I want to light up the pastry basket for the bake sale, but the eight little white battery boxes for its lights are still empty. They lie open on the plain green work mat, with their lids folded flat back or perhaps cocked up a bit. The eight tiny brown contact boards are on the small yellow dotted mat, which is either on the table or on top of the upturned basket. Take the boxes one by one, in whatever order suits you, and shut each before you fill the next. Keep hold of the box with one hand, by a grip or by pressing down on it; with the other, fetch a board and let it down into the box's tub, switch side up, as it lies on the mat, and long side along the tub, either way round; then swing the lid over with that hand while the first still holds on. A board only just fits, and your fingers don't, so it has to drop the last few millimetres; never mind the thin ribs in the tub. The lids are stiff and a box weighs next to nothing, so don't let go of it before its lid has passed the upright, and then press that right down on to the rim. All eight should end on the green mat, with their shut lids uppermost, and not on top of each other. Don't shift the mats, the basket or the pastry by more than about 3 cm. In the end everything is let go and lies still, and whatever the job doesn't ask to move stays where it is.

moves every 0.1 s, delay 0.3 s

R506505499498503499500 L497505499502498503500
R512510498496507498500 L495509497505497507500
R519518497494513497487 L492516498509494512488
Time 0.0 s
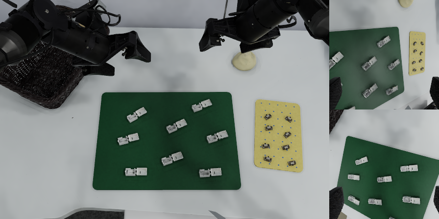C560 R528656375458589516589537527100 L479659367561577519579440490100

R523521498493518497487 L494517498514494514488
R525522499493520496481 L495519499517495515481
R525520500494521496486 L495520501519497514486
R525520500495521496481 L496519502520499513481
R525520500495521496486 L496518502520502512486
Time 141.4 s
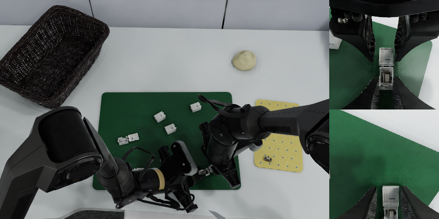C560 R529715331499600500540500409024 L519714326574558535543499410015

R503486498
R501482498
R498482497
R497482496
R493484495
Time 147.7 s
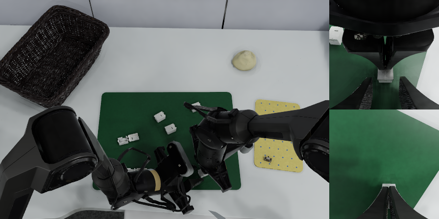C560 R524714328501600500543500410002 L517713325574558535543499410029

R497506498
R497499498 L497498501
R497493498 L493495501500501500500
R499489499 L488492502
R501485501 L485491503500502499500
R508485506499496501500 L482492504499503499500
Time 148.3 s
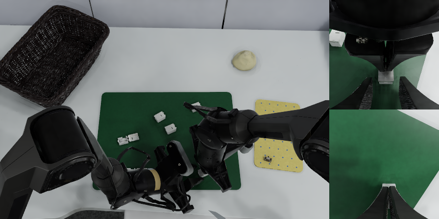C560 R524714328501600500543500410002 L517712326574558535543499410029

R513486511500492501500 L481493504
R517488515500486501521 L481494504
R519490516500481501521 L481494504500502500500
R521491516499477500510 L481495504
R522492515499476500500 L481496505
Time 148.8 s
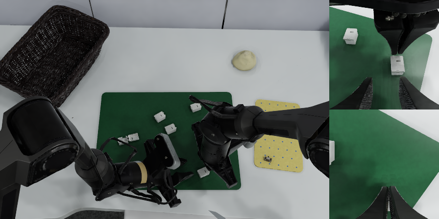C560 R526712329502600500547499412002 L511709327576557533541499409029

R522492514499476500500 L480497506
R521492515499476501500 L480497506499501501500
R521492515499476501500 L480498506
R521492515499475501500 L480499506
R520492517500475501500 L479501506
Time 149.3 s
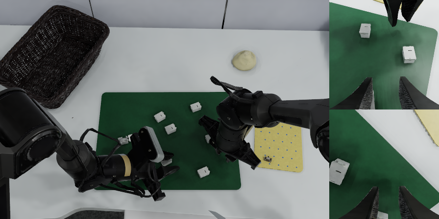C560 R535711336503600499571497430022 L503706330576557532539499408029

R520491518500476501500 L480501506
R520492518500476501500 L480501506
R520493518500476501500 L480501506500501501500
R520494518500475501500 L480501506
R520495517500476501500 L481501506
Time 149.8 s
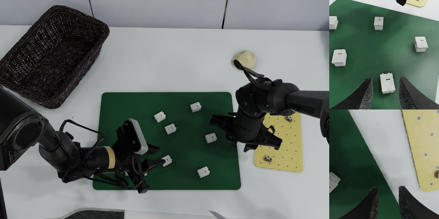C560 R545710343504600497593495462022 L494705334576557531539498408029

R520496517500476501500 L481501506
R520496517499476501500 L481502506
R520496517500475501500 L481502506
R520496517500475501500 L481503507500500500500
R520497517500476501500 L481504507
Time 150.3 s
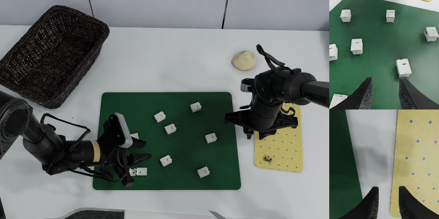C560 R555710349504600498600496497022 L486705338576557531538499408029

R520497517500476501500 L481504507
R520497517500476501500 L481506507
R521497518501476501500 L481507508
R521497518501476501500 L482507509
R519497517501477501500 L483507510
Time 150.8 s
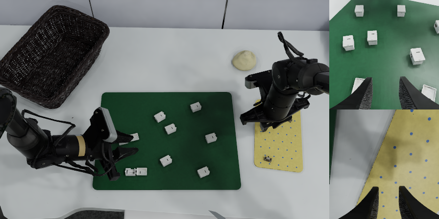C560 R564710356504600498595496531022 L478705341576556532539500408029

R513496512501484501500 L488506508
R510497510500486500500 L491506507499501501500
R509497510500487500500 L492506506
R510497510500487501500 L492507506
R509497509501489501500 L492507505
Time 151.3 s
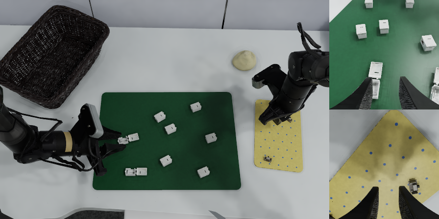C560 R572711362504600500582497558022 L471706344576557531538500408029

R505496506501494501500 L495506504
R504497506501496501500 L496506504
R504497507501496501500 L495507505
R505498508501495501500 L495508506
R505498508501495501500 L495507506
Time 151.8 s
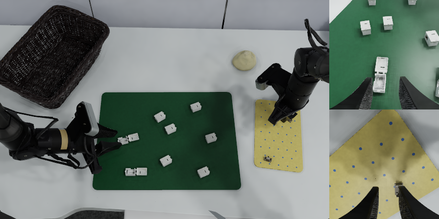C560 R576712364504600500571497571022 L468707346576557531537500407029

R504497506501497501500 L497506505
R502496505 L498505503
R500495504 L499504502
R499495504 L500504502
R499495503 L500504502
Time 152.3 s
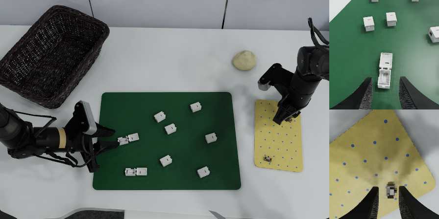C560 R578713366505600500566497575022 L466708347576557531537500407029

R499495503 L500503502
R499496502 L500502502
R499496501 L500501502
R500497501 L500501501
R500497501
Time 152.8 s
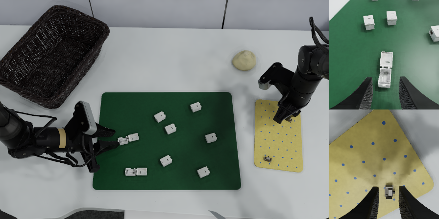C560 R578713366504600500566497575022 L466709347576557530537499407029

R500497501
R500498501
hold
hold
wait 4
R501506499 L502506501500501500500
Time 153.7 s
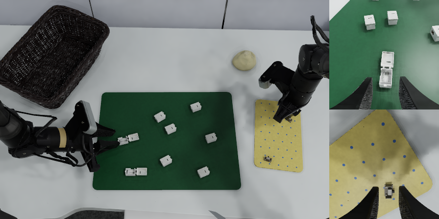C560 R578712366504600500566497575022 L466709347576557530537499407029

R502512499 L504511502
R503515498 L505512502
R503518496 L506510503
R503518495 L506507503
R502516495 L505505503
R501512496 L503502502
R500510496 L502500502
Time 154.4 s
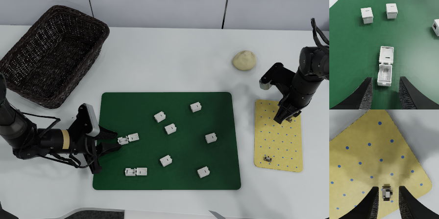C560 R578713367503600502566496575022 L467713347576558529536498407029

R500509495 L502499502
R500508495 L502499501
R500508495 L502499501
R500508496
R501507496498500501486
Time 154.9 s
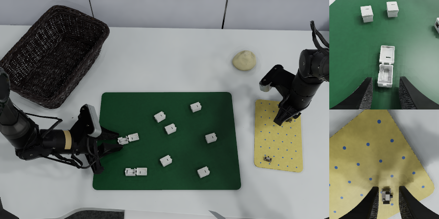C560 R579715367503600502566497575022 L468714348576558529537498407029

R500504498499500501486
R500497499499500500493
R500492499
R488489497499504500500 L500500500500500500482
R476486496500508501500 L500500500500500500482
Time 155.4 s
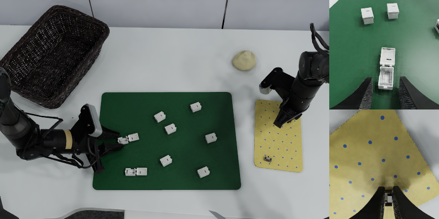C560 R579717366503600500566498575010 L468714348577557529537499407029

R464485495500516501500 L503499498500498500490
R459486493499521500500 L505497497500495500500
R457488491498525500500 L507497494500492499500
R458488490498526500500 L508498492499490499500
R458487492499526500500 L509497492500489500506
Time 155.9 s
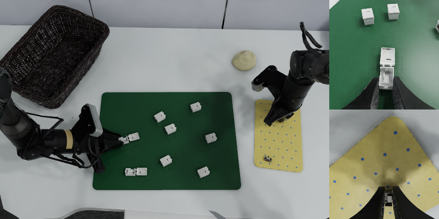C560 R571715365503600499573499568010 L469714348576557530538499407015

R458487494499526499500 L509497493500488500500
R457487495500526499500 L509497493501488500500
R457487494500526499500 L508497494501488500500
R457489493500526498500 L507499494501490500500
R457491492499526498500 L506501495500491500500
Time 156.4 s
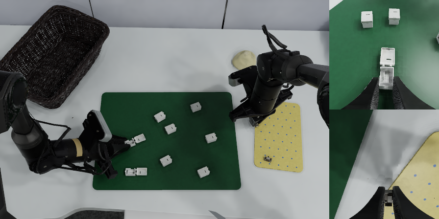C560 R554713360503600495592499539009 L473714346572557540550498413015

R457493492499526498500 L502501496499494500500
R458494492500525498500 L499502496499496500500
R458494491500525498500 L498502496
R458493491500526498500 L498502496
R459493491501526498500 L498501496
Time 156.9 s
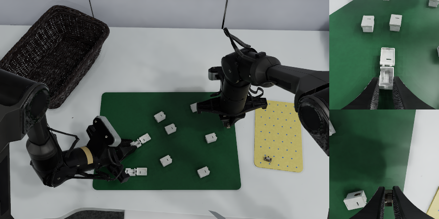C560 R536710358503600494600497505009 L477714345566556550560500420015

R459493491501526498500 L498501495
R458494491501526499500 L498501496
R458494491501526499500 L499500498
R459494491502526499500
R459494491502526499500
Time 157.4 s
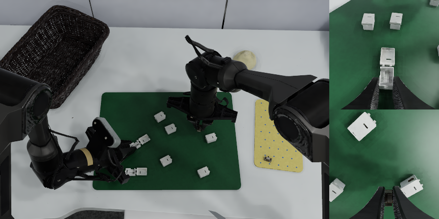C560 R518708354503600494595495470009 L476714344566556550561499421015

R459495491502525500500
R459495491502525500500
R460495491502525501500
R463495491502524501500
R473495494501518500500
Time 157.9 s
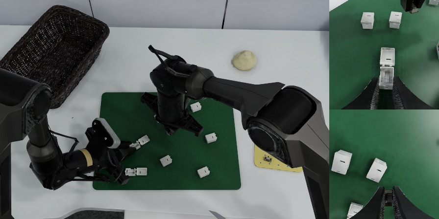C560 R502708352502600496581496442009 L476714343566557550561499421015

R478497495501513500500
R482498496501510500500
R483498495501508500500
R487498496501506500500
R492500496501504499500
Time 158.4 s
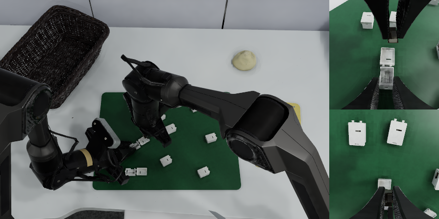C560 R487708349499600498560499420009 L476714343566557550561499421015

R496503497
R498505497
R498503498
R498504498
R498505498
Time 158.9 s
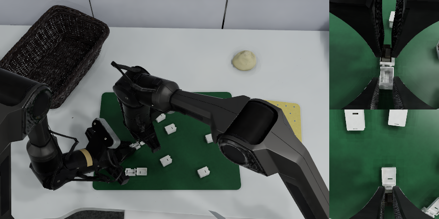C560 R483709347499600498555499416009 L476714343566557550561499421015

R498506498
R499504498
hold
hold
hold
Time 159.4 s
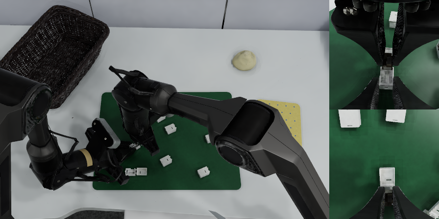C560 R482712347499600498555499416009 L476714343566557550561499421015

hold
hold
hold
hold
hold
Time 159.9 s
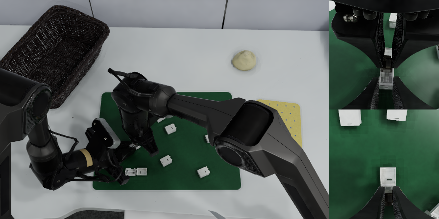C560 R482712346499600499555500416010 L476714343566557550561499421015

hold
R500500500500498500500
R499500499500497500500
R498501498
R496502497
R495503497
R495504497
R495502499
R496501500
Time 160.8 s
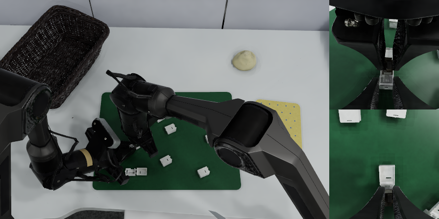C560 R481712346499600500556500417010 L476714343566557550561499421015

R497501500
R498500500
R498500501
R498500501
hold
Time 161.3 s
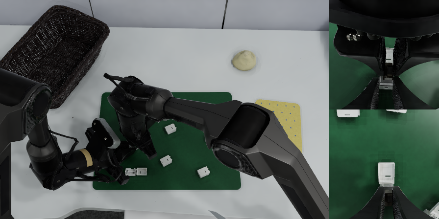C560 R481713345500600500557500418010 L476714343566557550561499421015

hold
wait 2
R500500500500500500518
R500500500500500500518
R506503504500500500510
R512506509
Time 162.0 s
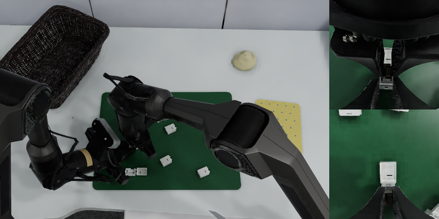C560 R480713345499600500557500418013 L476714343566557550561499421015

R516507511
R517506513500499500500
R512503512
R508500509
R504498506
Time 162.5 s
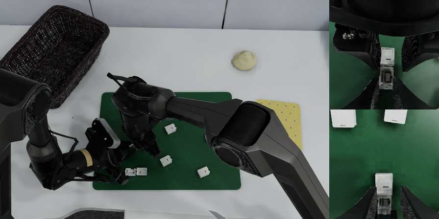C560 R483715346501600499557498418026 L476714343566557550561499421015

R502497503
R501495503501500502488
R501496503501500502488
R501490503501500501494
R502485501
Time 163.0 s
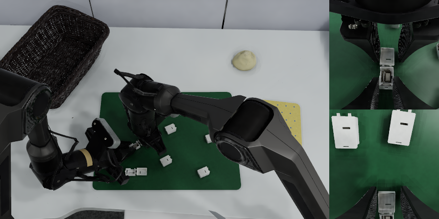C560 R486717349501600499558498418024 L476714343566557550561499421015

R501481500
R500479500
R498478498
R496478496 L500502499
R493480494 L499503499
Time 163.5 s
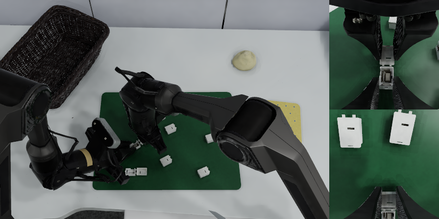C560 R486715349500600499558499418016 L476714343566556550561499421015

R491482493 L499503499
R493485494 L499502500
R496488496 L499502499
R501495501501501501512 L499502499
R505498504501501501512
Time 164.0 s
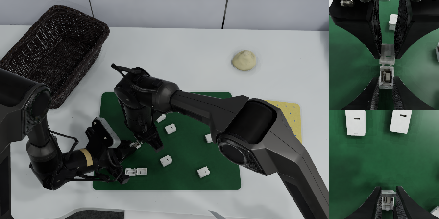C560 R484710348500600499558499419016 L477713344566556550561499421015

R508501505500501501506
R508504506
R507504507
R504502506
R503501505
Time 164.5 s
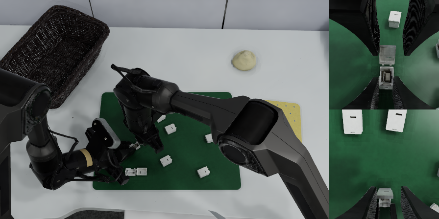C560 R485710347501600499558498419027 L476714343565557550561499421015

R504502505
R505503505
R503502504
R502500504
R501499502
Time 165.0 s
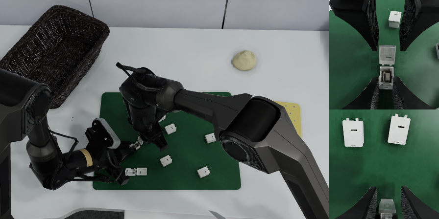C560 R487712349501600499558499419027 L476714343565557550561499421015

R500498501
R500498501
R500498502
R500498501
hold
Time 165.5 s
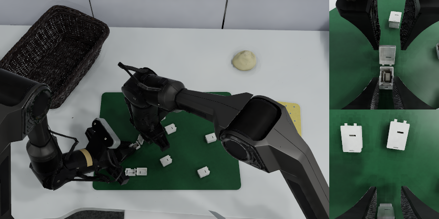C560 R488713350501600499558499419027 L476714343566557550561499421015

hold
hold
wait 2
R500500500500500500479
R500500500500500500479
R494500498500500500492
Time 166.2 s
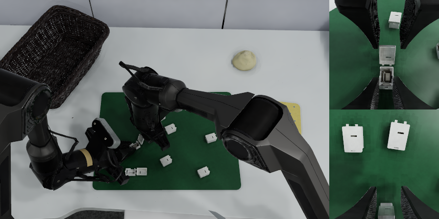C560 R488712350500600499558499418027 L476714343566557550561499421015

R488499495
R485498493
R484499489
R485503486
R486505485
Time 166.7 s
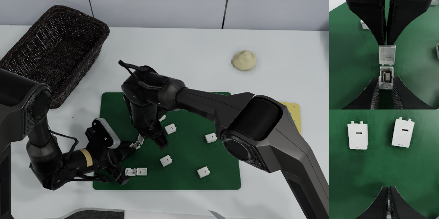C560 R486711351498600500558501419002 L476714343566557550561499421015

R490506489
R494509491
R496512493
R497511495
R498509495
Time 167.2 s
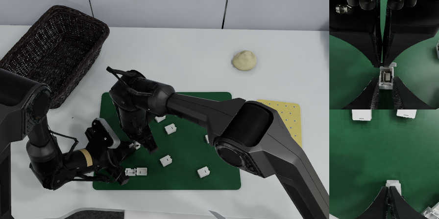C560 R480710347498600501558502419002 L476714343566557550561499421015

R497506497
R497506497
R498505497
R498505497
R498506497 L501500500500501500515
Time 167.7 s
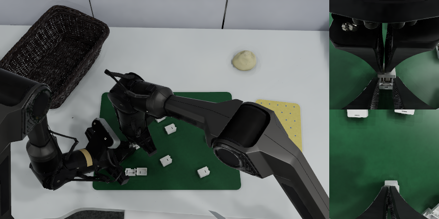C560 R480712347499600500558501419002 L476714343566557550561499421015

R499508497 L501500501500501500515
R499509497 L499498499500501500509
R500508499 L497497498
R501506500 L496496496
R501505500 L496494495
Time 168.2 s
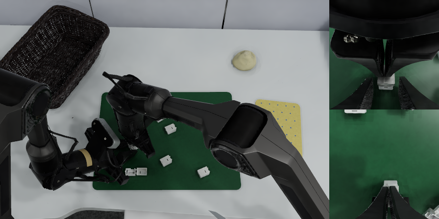C560 R479713346499600500558500418002 L476714343565557550561499421029

R501505499 L497495495
R501505499 L499496497
R501505500 L500498498
R501505500 L501498498
R501505500 L501498498
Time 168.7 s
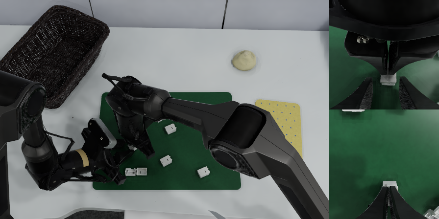C560 R479714346499600500558500418002 L474713343565557550562499421029

R501505499 L501498498
R501504500 L501499498
R501504500
R501504499
R501504499
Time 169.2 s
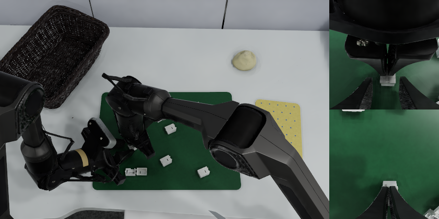C560 R479714346499600500558500418002 L474713343566556550561499421029

R501503500
R501503500
R501503500
R501503499
R501503499
R501503500
R501497500 L500499499
R501490499 L499499499500501500500
R503486501 L499498498500502499500
R505482502 L499498498500504499500
R513482503500495498500 L498497499500504499500
